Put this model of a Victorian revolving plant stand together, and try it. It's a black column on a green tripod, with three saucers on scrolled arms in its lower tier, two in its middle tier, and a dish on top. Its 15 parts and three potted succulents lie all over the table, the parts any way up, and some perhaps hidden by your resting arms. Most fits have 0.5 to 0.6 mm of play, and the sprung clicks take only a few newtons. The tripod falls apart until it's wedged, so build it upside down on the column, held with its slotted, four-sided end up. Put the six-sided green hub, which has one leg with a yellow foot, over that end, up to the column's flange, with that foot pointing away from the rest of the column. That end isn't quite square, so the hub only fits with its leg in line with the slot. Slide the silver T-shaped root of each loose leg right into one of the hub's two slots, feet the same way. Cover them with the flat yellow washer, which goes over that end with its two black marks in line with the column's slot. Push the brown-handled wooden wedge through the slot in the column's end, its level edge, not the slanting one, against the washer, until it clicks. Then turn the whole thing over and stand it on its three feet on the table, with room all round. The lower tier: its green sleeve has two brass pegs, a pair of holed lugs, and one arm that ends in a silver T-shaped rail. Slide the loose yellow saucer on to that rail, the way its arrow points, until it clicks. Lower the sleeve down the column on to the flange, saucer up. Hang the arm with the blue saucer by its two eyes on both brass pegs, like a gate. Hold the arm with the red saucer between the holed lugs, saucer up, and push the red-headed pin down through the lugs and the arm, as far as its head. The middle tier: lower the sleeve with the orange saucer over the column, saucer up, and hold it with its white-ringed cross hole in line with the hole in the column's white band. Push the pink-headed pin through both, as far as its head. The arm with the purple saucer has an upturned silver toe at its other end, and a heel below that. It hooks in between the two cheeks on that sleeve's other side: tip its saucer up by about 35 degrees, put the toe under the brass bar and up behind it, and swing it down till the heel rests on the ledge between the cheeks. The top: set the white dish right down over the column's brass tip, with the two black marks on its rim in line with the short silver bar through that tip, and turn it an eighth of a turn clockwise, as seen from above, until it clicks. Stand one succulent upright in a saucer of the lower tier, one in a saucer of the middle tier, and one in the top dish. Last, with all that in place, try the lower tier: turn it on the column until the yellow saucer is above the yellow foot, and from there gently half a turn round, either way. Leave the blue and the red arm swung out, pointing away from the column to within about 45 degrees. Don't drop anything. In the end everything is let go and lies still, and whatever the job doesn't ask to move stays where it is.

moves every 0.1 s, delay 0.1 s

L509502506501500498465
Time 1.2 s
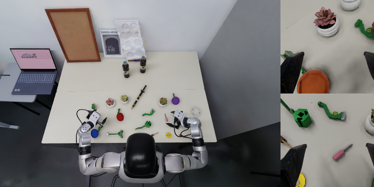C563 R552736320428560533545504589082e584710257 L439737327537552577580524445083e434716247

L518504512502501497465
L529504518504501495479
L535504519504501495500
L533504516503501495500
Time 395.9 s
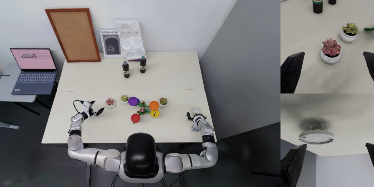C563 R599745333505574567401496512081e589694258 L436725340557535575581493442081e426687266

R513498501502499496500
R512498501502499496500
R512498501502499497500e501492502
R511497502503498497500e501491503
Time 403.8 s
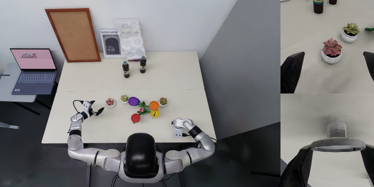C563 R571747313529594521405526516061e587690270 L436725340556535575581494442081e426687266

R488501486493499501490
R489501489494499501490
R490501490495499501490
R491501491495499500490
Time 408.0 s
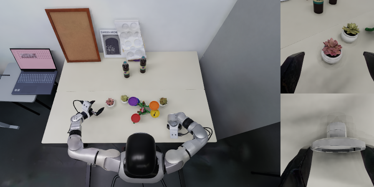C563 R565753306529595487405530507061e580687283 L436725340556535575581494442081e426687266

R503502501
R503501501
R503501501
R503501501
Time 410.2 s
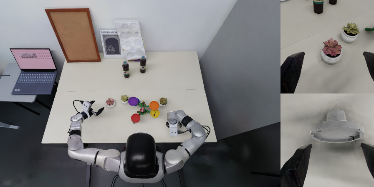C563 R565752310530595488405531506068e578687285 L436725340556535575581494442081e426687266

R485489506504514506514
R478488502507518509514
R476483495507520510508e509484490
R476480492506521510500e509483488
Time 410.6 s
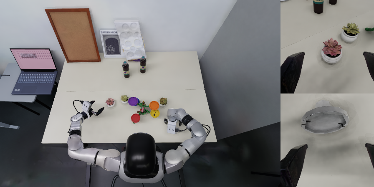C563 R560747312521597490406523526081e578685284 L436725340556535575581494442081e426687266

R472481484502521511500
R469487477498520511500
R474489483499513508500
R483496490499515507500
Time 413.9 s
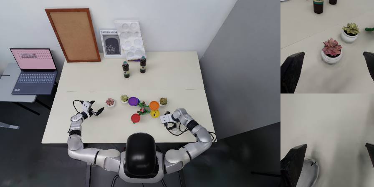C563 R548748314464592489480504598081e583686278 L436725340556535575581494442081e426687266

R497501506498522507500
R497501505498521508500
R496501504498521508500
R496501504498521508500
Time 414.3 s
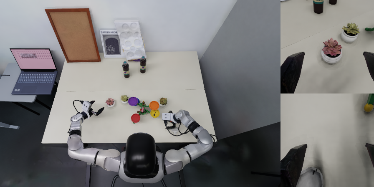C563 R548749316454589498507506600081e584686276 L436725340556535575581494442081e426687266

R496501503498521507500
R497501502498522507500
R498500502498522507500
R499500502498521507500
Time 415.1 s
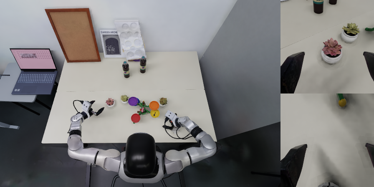C563 R549750317445580524558515580081e587685269 L436725340556535575581494442081e426687266

R509498498498520509500
R511498497499520509500
R516497496499521509500
R516497495499520510500
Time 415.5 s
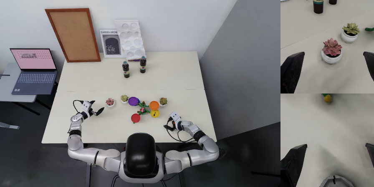C563 R553750315446575537574523563081e588683264 L436725340556535575581494442081e426687266

R523493488499519509500
R525491481498516508500
R522490482498512505500
R514494482498507504500
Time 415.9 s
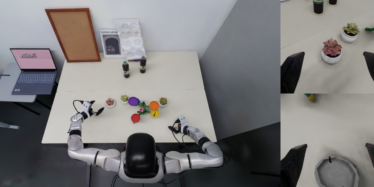C563 R562747311449571548584529546081e589677258 L436725340556535575581494442081e426687266

R511498481497505501500
R510500480497503500500
R509500482497503500500
R507502484497502500500
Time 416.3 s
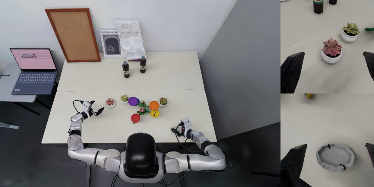C563 R565745306450572549585530542081e588673255 L436725340556535575581494442081e426687266

R506502486497502500500
R506502487497502500500
R506503487497502499500
R506503487497502499500
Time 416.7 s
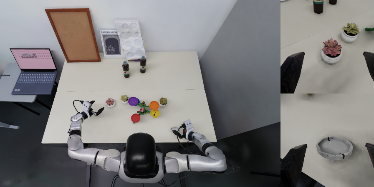C563 R567745303452572549586530540081e587671254 L436725340556535575581494442081e426687266

R506503487497502499500
R505503489497501500500
R502504492497501500500
R502504493
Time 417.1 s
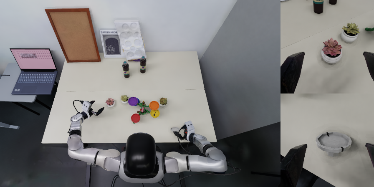C563 R568744301452573550587530539081e586669253 L436725340556535575581494442081e426687266

R502504493
R502504493
R503504494
R503504495
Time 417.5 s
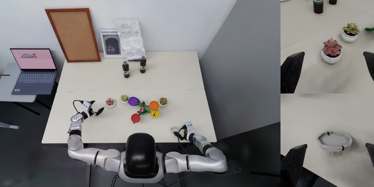C563 R568745301453573549587531538081e586669253 L436725340556535575581494442081e426687266

R502502497
R501501498
hold
hold
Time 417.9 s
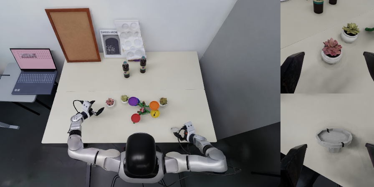C563 R568745300453574548587531537081e586669253 L436725340556535575581494442081e426687266

hold
R497505502
R494510504
R492514506501499500500
R492514507
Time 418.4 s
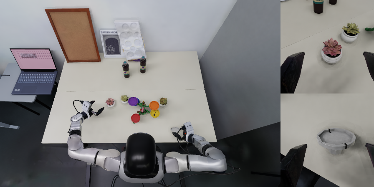C563 R566748300452573548587533537081e587672254 L436725340556535575581494442081e426687266

R494511508
R495509508
R496507507
R496506507
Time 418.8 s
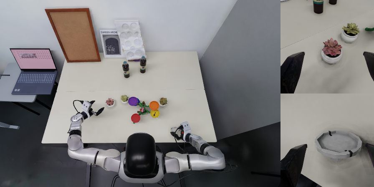C563 R564752302452574548587533537081e588675256 L436725340556535575581494442081e426687266

R495505507
R495505508
R497503507
R498501505
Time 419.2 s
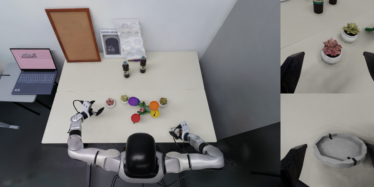C563 R563754303452574548587532537081e589678257 L436725340556535575581494442081e426687266

R499499503502499499460
R499499503502499500460
R498499503502499500460
R498499503502499500460
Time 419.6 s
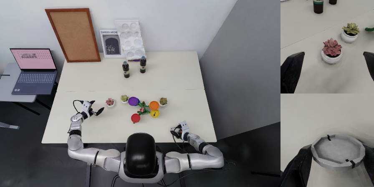C563 R563754304453574548587532537061e589678257 L436725340556535575581494442081e426687266

R498499502501499500460
R499499501501499500460
hold
hold
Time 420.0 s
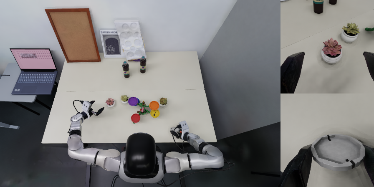C563 R563754304452573548587531538061e589679257 L436725340556535575581494442081e426687266

R499496501
R500494501
R502487498
R504481495
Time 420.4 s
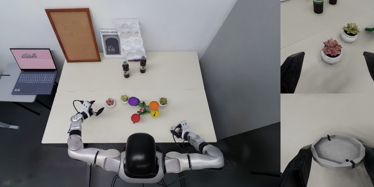C563 R564752304453573549587530539061e588676256 L436725340556535575581494442081e426687266

R505474493
R505471493
R501481494
R500492497
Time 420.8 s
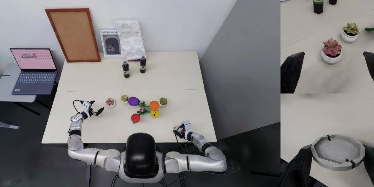C563 R566743302454574549587529539061e587670253 L436725340556535575581494442081e426687266

R498499498
hold
hold
hold
R494503510501499502490
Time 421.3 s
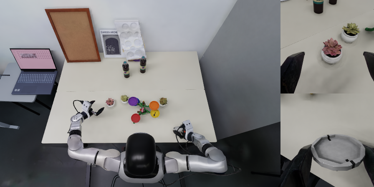C563 R565743302453573549587530539061e587670254 L436725340556535575581494442081e426687266

R487507519502497503490
R481511529503495504490
R483511533504495502490
R484511533505495502490
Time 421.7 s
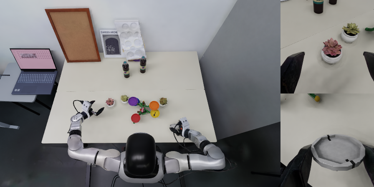C563 R558746310445568548582535545061e588676257 L436725340556535575581494442081e426687266

R483501532506494502490
R482490533507493502490
R483484532508493502490
R481470530509492504490
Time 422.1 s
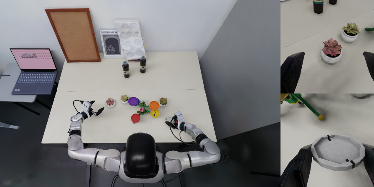C563 R551745321438563548577535554061e589683264 L436725340556535575581494442081e426687266

R482456529510492504490
R481444528512491505490
R482440525512490505490
R490437513513491504490
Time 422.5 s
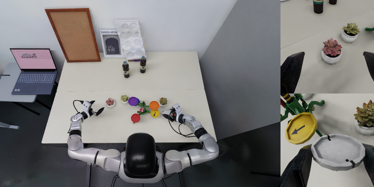C563 R546732330432555548570531565061e588682266 L436725340556535575581494442081e426687266

R499436503513493503490
R487440499515493505490
R466443501517491509490
R457456507516493510490
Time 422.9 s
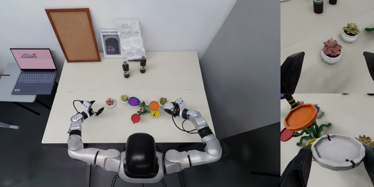C563 R544712332426545550564522574061e587677265 L436725340556535575581494442081e426687266

R458468512514496508490
R458475514512498507490e496519520
R472481511509499505490e497516514
R473480506510500505490
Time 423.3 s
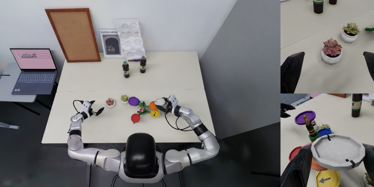C563 R530704336420532550557519580061e587680269 L436725340556535575581494442081e426687266

R471473505514501505490
R466472503515500507490
R473475502512500506490
R477479502511500505490
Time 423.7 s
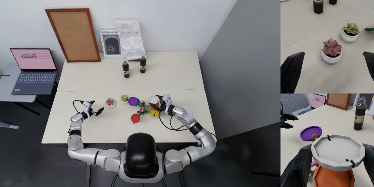C563 R519699338419520555557513581061e585685274 L436725340556535575581494442081e426687266

R480482501511500505490
R481484500511500505490
R484486500509500504490
R487488500507500503490
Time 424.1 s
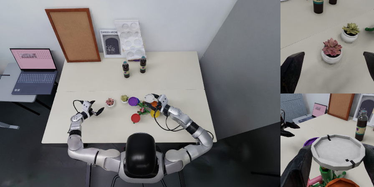C563 R514696338418513556558509581061e584687276 L436725340556535575581494442081e426687266

R488490500506500502490
R489489500507500503490
R489488499507499503490
R489488499507499503490
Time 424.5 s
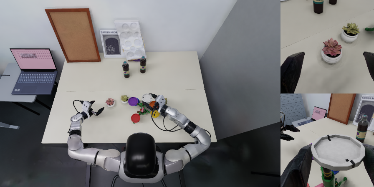C563 R511695339419509557558506581061e583689278 L436725340556535575581494442081e426687266

R491490499505500502490
R494491499504499502490
R496491499504499501490
R497491499504499501490
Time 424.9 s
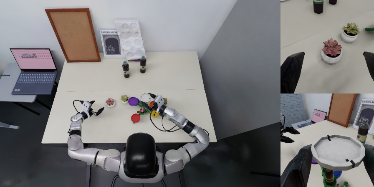C563 R509695339419507558558505581061e582690279 L436725340556535575581494442081e426687266

R497492500503500501490
R497491500503500501490
R498492499
R498494499
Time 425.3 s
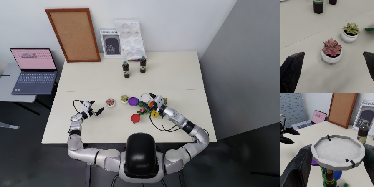C563 R508694339419505558558504581061e582690279 L436725340556535575581494442081e426687266

R499497499
R500498500
hold
hold
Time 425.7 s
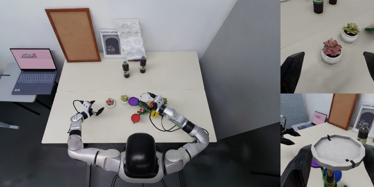C563 R508693338418505558558503582061e582690280 L436725340556535575581494442081e426687266

hold
R498500498501499500490
R495500496502498500490
R493500495502497500490
R494502495501497500490
R497503497
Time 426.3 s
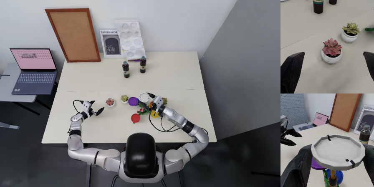C563 R507692338417503556556501583061e582691280 L436725340556535575581494442081e426687266

R499502498
R499503499
R500503499
R500503500
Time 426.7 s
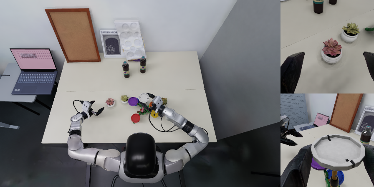C563 R506692337417503555555501583061e581691280 L436725340556535575581494442081e426687266

R500502500
hold
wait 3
R500503500500501500490
R500506500500502500490
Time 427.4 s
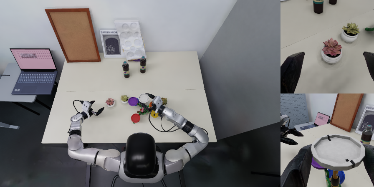C563 R506693337417503555555501583061e581691280 L436725340556535575581494442081e426687266

R500506500
R499505499
R499503499
hold
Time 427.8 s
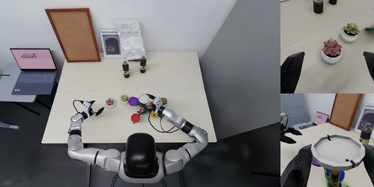C563 R506695337417503556556501583061e581692280 L436725340556535575581494442081e426687266

R500501500
R500501500
R500502500
R500502500
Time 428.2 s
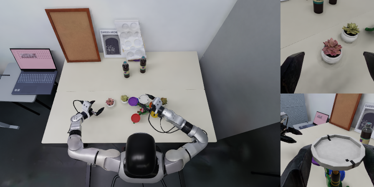C563 R506696337417503556556501583061e581693280 L436725340556535575581494442081e426687266

R500503500
R500503500
R500503500
R501504501
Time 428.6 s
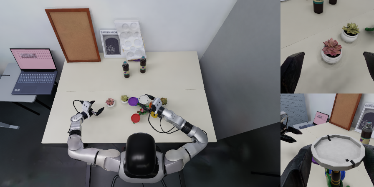C563 R506696337417503556556501583061e581693280 L436725340556535575581494442081e426687266

R501505501
R500505501
R500506500
R500509500
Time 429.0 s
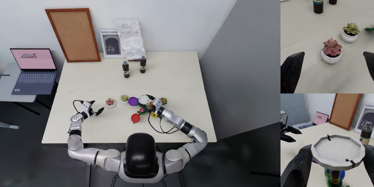C563 R506698337417502556556501583061e581694280 L436725340556535575581494442081e426687266

R501509500
R501506501
R501505500
R500504500
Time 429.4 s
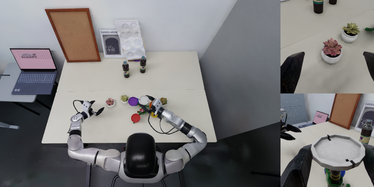C563 R506700337418503556557501582061e581695279 L436725340556535575581494442081e426687266

R500503500
R500502500
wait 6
R501500501500508500490
R502499501499516500490
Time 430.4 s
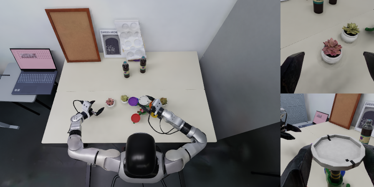C563 R506700337418502557557501582061e581696279 L436725340556535575581494442081e426687266

R501500500499521500490
R502500500500523500490
R501500500501523500490
R502500500501523500490
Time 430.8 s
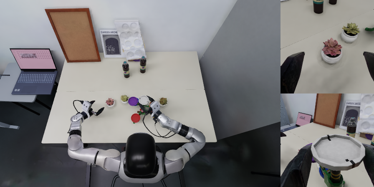C563 R507700338435503576576502565061e579698281 L436725340556535575581494442081e426687266

R503500500501523499490
R503500499500523499490
R503500499500523498490
R503500500501523498490
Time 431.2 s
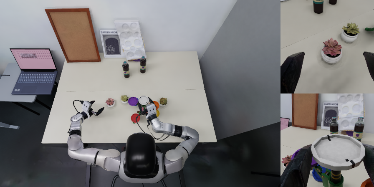C563 R507700338462503592593502538061e571703287 L436725340556535575581494442081e426687266

R503500499501522498490
R505500501501523499490
R503500500501515499490e477513505
R503500501501507498490e489510500
